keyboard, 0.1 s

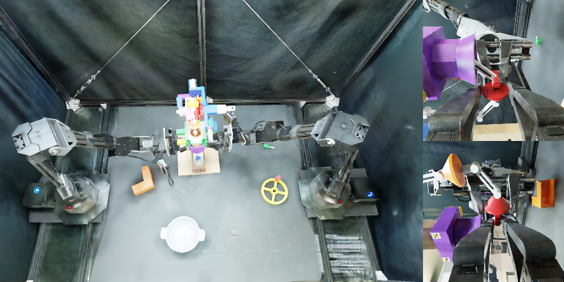R -24 861 398, -99 0 -11, 0 100 -2, 7. L -41 860 414, 100 3 9, -3 100 -3, 29. Camera 1043, 1 90 43, 100 -2 0

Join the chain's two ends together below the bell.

R> x7 L> a1 w3 x10
